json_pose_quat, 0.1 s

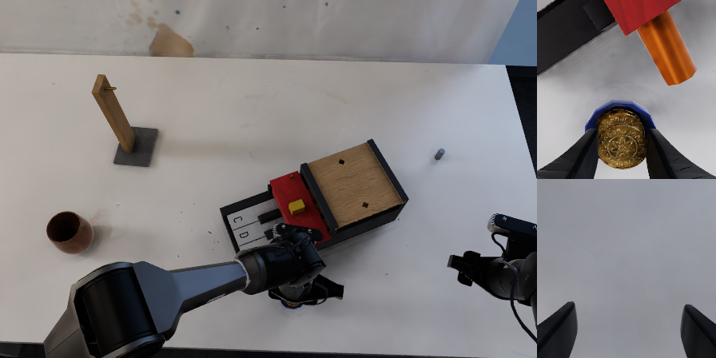R 206 -363 119, 28 -10 -96, -31 -95 1, 70. L 183 -34 55, 0 -2 -100, -16 -99 2, 33. Camera -7 6 875, 46 2 -89, 3 -100 0
{"right": {"position": [0.206, -0.363, 0.119], "rotation": [0.027, 0.976, -0.157, 0.146], "gripper": 0.070}, "left": {"position": [0.183, -0.034, 0.055], "rotation": [0.011, 0.997, -0.082, 0.001], "gripper": 0.033}}

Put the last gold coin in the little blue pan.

{"right": {"position": [0.206, -0.364, 0.119], "rotation": [0.028, 0.976, -0.157, 0.147]}, "left": {"position": [0.185, -0.033, 0.053], "rotation": [0.003, 0.997, -0.082, 0.004], "gripper": 0.027}}
